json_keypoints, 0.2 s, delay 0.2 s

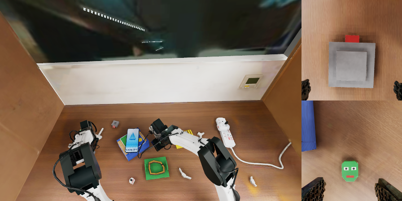R 378 43 47, 28 19 -94, 57 -82 0, 52. L 324 464 53, 2 35 -94, 100 -7 0, 87. Camera -49 68 882, 69 2 -72, 0 -100 -3
{"right": {"points": [344.6, 20.6, 160.1, 357.3, 73.0, 47.0, 398.6, 13.8, 47.2]}, "left": {"points": [321.1, 422.0, 165.5, 377.5, 460.4, 53.2, 270.6, 467.7, 53.1]}}

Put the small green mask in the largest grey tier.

{"right": {"points": [341.7, 18.3, 125.0, 349.0, 66.0, 9.4, 390.0, 7.4, 10.0]}, "left": {"points": [321.0, 421.9, 165.4, 377.5, 460.4, 53.0, 270.4, 467.6, 53.0]}}
